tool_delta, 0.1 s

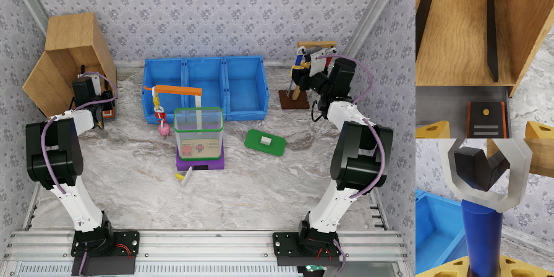R 298 723 682, -46 24 85, 88 -1 48, 16. L -392 845 656, -13 59 80, 99 0 17, 48. Camera 943, 0 87 49, 100 0 0

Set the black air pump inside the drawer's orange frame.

R500504499498499501484 L500500500500500500501
